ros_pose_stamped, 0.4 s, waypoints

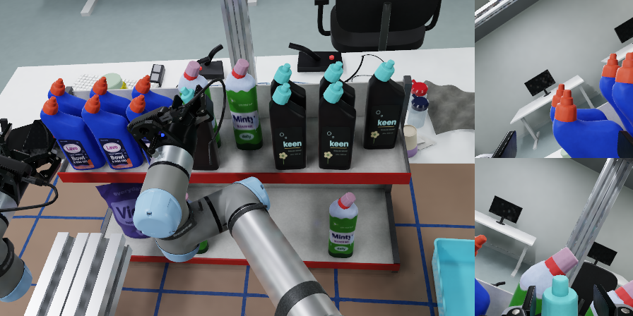R 718 61 580, 100 0 0, 0 -90 43, 55. L 633 386 563, 100 0 0, 0 -85 -52, 87. Camera 13 -198 1196, 65 17 -74, 11 -99 -13
right_pose: {position: {x: 0.7184, y: 0.0607, z: 0.5803}, orientation: {x: 0.691, y: 0.156, z: 0.689, w: 0.154}}
right_gripper: {position: 0.0553}
left_pose: {position: {x: 0.6333, y: 0.3857, z: 0.5627}, orientation: {x: -0.682, y: 0.190, z: -0.680, w: 0.191}}
left_gripper: {position: 0.0869}

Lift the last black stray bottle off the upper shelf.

right_pose: {position: {x: 0.7286, y: 0.0615, z: 0.5775}, orientation: {x: 0.691, y: 0.156, z: 0.689, w: 0.154}}
right_gripper: {position: 0.0004}
left_gripper: {position: 0.0874}
